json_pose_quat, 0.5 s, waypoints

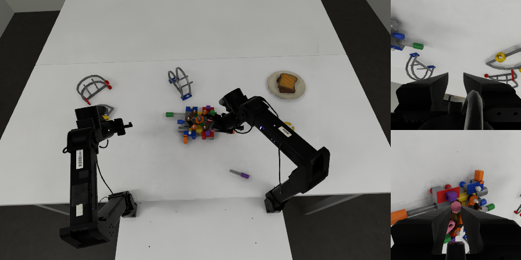R 277 -65 109, 15 53 -83, 4 84 54, 15. L 270 305 174, 64 -14 -76, -2 98 -20, 25. Camera -170 9 908, 49 0 -87, -3 -100 -2
{"right": {"position": [0.277, -0.065, 0.109], "rotation": [0.065, 0.040, 0.956, 0.282], "gripper": 0.015}, "left": {"position": [0.270, 0.305, 0.174], "rotation": [0.336, -0.043, 0.936, -0.091], "gripper": 0.025}}

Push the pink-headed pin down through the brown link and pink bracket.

{"right": {"position": [0.308, -0.059, 0.115], "rotation": [-0.088, 0.299, 0.907, 0.283], "gripper": 0.000}, "left": {"gripper": 0.026}}
